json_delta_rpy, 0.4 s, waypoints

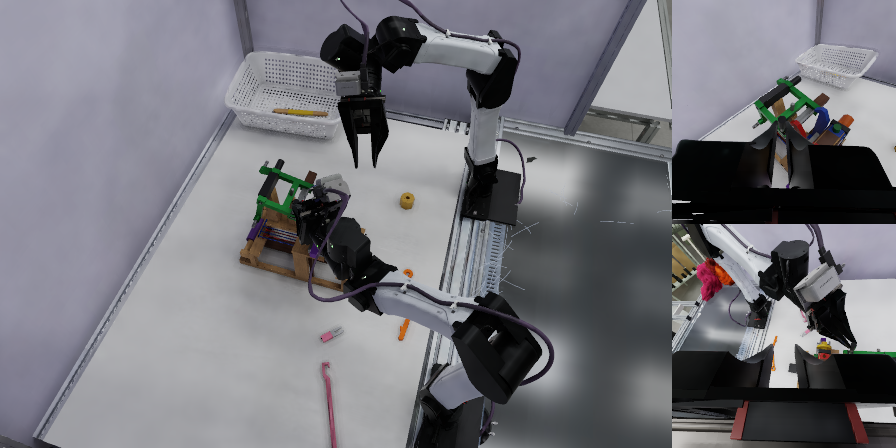R 256 -3 376, -20 94 -28, 97 15 -17, 29. L 371 64 271, 71 -70 1, -69 -70 -17, 10. Camera 126 621 1074, 16 -55 -82, -96 -28 -1

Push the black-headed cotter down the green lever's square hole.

{"right": {"position": {"x": -0.2, "y": 0.2, "z": 0.1}, "rotation": {"roll": 0.1, "pitch": 0.0, "yaw": 0.1}, "grip": 0.35}, "left": {"position": {"x": -0.8, "y": -1.6, "z": -1.2}, "rotation": {"roll": -0.1, "pitch": 0.0, "yaw": -0.7}, "grip": 0.00}}
